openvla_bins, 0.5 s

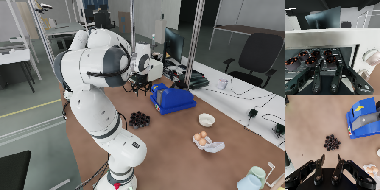R -8 -4 1030, -3 78 63, 98 -9 15, 53. L -1 -260 1771, 74 -9 67, 63 44 -64, 52. Camera 853, 0 -83 -55

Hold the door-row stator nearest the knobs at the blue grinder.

128 128 128 128 128 128 154 128 128 128 128 128 128 152
